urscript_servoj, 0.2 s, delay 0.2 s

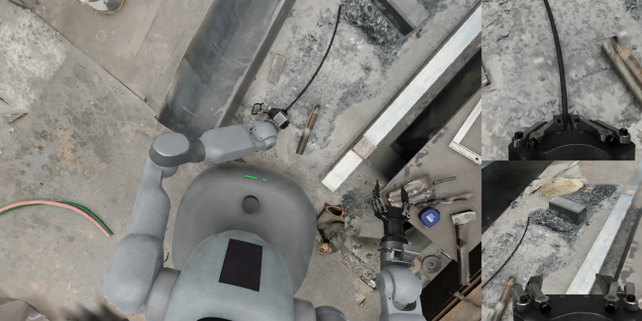R joints -148 40 77 135 63 -12 8, 309 -387 153, 77 7 -64, 8 -100 0, 73. L joints 17 -78 71 -58 -85 19 -27, 456 -40 -223, 38 -22 -90, -51 -86 0, 7. Camera 410 41 1101, -16 4 -99, 25 -96 -8
servoj([-2.5876, 0.6952, 1.3526, 2.3564, 1.1016, -0.2143, 0.1454]) # right
rq_move(62) # right
servoj([0.3016, -1.3528, 1.2339, -1.0144, -1.4784, 0.3265, -0.4744]) # left
rq_move(236) # left

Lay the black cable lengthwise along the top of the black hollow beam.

rq_move(61) # right
servoj([0.2531, -1.2441, 1.2049, -1.2525, -1.5106, 0.3561, -0.5889]) # left
rq_move(255) # left
